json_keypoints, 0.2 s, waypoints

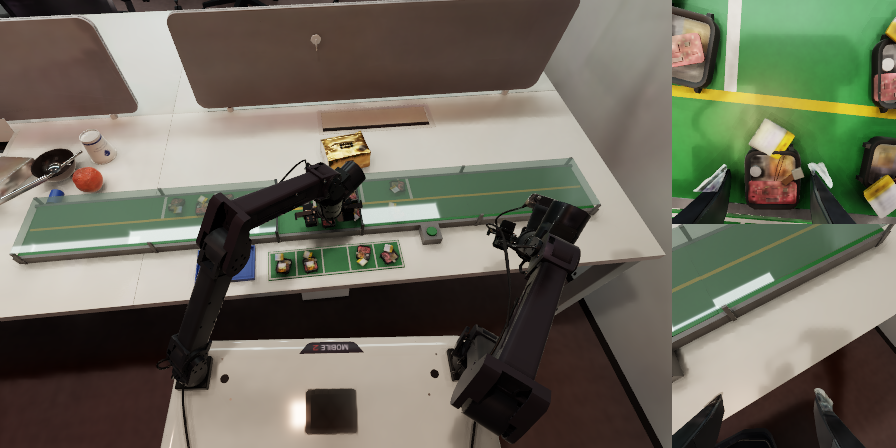R 225 -434 167, 57 -28 -77, -44 -90 0, 57. L 373 0 45, 29 5 -96, 16 -99 0, 55. Camera -166 0 866, 54 -2 -84, -3 -100 1
{"right": {"points": [156.4, -400.1, 259.4, 242.1, -399.5, 167.0, 208.2, -468.5, 167.2]}, "left": {"points": [338.8, -6.0, 159.7, 379.4, -37.3, 45.0, 367.5, 36.5, 44.9]}}

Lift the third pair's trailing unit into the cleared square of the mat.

{"right": {"points": [156.4, -400.3, 259.4, 242.2, -399.1, 167.0, 208.1, -468.9, 167.1]}, "left": {"points": [341.1, -0.6, 176.5, 380.7, -33.7, 61.8, 371.2, 41.6, 61.8]}}
